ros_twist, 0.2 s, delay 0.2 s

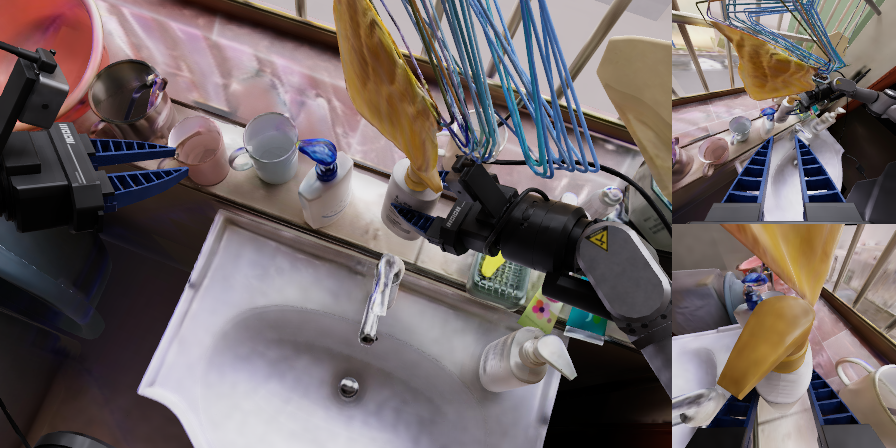R 491 58 111, 15 87 -46, 98 -17 -1, 50. L 320 281 353, 63 -62 -47, -52 -78 34, 31. Camera 165 34 859, 31 13 -94, 39 -92 0

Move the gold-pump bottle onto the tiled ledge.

right_twist: {linear: {x: -0.002, y: 0.000, z: 0.000}, angular: {x: 0.00, y: 0.00, z: 0.00}}
right_gripper: {position: 0.009}
left_twist: {linear: {x: 0.000, y: 0.000, z: 0.000}, angular: {x: 0.00, y: 0.00, z: 0.00}}
left_gripper: {position: 0.032}
